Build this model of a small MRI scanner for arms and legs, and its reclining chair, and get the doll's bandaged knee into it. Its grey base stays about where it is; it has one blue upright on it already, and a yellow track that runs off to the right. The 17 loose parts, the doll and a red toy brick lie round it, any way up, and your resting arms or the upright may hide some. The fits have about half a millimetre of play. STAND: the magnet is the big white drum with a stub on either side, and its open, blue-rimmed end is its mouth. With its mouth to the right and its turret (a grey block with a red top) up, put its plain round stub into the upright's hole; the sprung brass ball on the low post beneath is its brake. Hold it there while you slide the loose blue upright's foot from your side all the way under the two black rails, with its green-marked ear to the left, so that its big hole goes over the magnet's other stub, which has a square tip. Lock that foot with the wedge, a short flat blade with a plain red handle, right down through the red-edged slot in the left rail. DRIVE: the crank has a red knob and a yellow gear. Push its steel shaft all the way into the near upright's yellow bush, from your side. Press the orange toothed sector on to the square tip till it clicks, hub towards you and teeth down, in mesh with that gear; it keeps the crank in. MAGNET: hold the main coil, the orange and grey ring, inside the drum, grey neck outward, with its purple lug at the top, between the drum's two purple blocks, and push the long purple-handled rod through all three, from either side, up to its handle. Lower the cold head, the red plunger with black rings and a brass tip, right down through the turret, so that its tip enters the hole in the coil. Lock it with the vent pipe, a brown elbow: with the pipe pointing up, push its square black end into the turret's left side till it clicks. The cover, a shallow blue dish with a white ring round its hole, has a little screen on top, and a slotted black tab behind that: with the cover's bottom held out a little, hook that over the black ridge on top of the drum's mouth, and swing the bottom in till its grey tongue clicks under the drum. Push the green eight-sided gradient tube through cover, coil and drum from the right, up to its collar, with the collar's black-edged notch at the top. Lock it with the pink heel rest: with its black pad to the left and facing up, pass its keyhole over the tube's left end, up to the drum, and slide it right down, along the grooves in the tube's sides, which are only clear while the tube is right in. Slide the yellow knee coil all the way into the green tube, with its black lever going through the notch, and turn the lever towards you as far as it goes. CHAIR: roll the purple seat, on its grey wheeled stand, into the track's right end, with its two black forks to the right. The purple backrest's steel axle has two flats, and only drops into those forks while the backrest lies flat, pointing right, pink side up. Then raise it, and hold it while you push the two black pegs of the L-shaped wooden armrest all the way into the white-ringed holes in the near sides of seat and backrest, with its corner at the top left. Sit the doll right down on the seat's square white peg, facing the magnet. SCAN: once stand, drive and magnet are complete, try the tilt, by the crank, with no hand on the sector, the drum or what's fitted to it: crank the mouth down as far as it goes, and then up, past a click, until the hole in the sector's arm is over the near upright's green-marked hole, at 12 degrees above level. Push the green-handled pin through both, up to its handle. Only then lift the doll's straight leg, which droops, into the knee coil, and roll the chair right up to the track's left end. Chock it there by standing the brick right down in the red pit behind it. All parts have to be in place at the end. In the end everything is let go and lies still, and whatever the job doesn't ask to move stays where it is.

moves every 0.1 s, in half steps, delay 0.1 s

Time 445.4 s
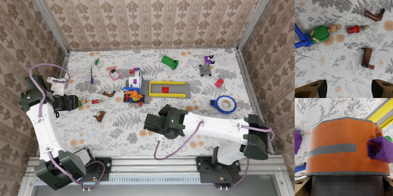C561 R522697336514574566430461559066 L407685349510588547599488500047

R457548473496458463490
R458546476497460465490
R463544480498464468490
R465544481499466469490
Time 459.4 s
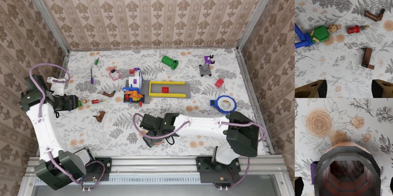C561 R504724323484596524578498563090 L407685349510588547599488500047

R501512503
R501508503
hold
hold
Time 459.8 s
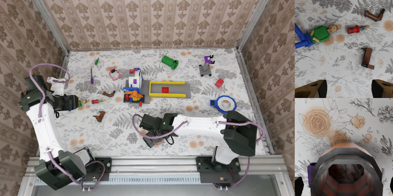C561 R504725323485596523577496564090 L407685349510588547599488500047

hold
hold
R503500499498502499460
R502500501498502499460
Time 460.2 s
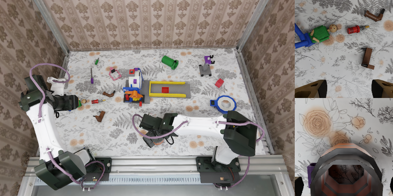C561 R504726323485596523577496564080 L407685349510588547599488500047

R500500500498500499460
R503500499499500497460
R501500498501500498460
R501500498501500498460
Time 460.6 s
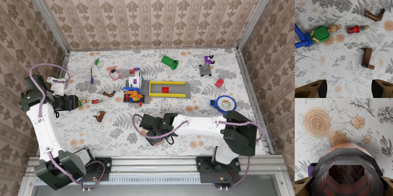C561 R504726323485596523577497564064 L407685349510588547599488500047

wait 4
R499474502
R499448502
R500434513498508510490
R494426526494516522490
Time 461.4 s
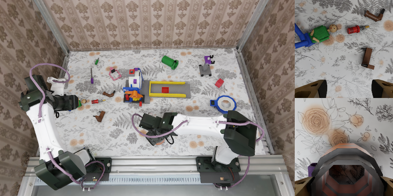C561 R504724323487597522577496564064 L407685349510588547599488500047

R497428539491526533490
R494420546490532544490
R485414546490532553490
R480414546489532557490
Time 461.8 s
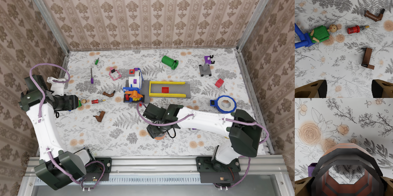C561 R507718330480596519586507551064 L407685349510588547599488500047

R475420548490530559490
R469424552491528562490
R466426553492528563490
R469428552494526564490
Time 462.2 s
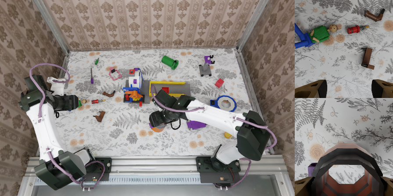C561 R507712339465592518590528534064 L407685349510588547599488500047

R471432552493526565490
R472434553495524566490
R470432559498522570490
R466428562500520571490
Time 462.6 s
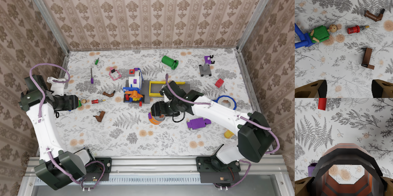C561 R508710346451585518587546517064 L407685349510588547599488500047

R465424565503518572490
R463420569505516573490
R467424570505514573490
R468428573506512571490
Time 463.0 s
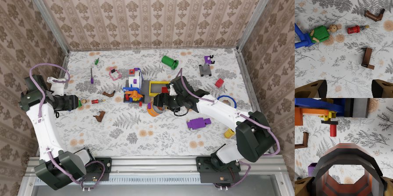C561 R507708356434572523574567502064 L407685349510588547599488500047

R470436572507508570490
R471438570510506567490
R474434565514502564490
R474430560516500559490
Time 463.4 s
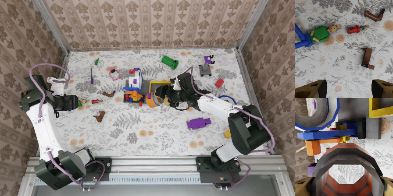C561 R506708366422555528555583491064 L407685349510588547599488500047

R476430555519496553490
R480432550521496550490
R484436543521494545490
R486440540521494543490
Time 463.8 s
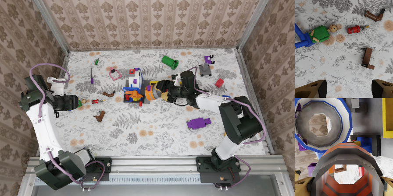C561 R505708376413539532537592488064 L407685349510588547599488500047

R488442534523492540490
R489444532523492535490
R493444530524492534490
R493444530525492532490
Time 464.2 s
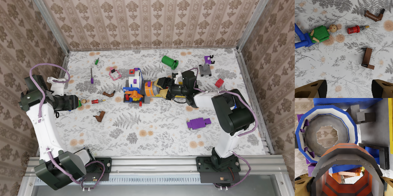C561 R504709381410529533527596487064 L407685349510588547599488500047

R493442530526492530490
R492440531528492529490
R491436533531492528490
R492434536532492526490
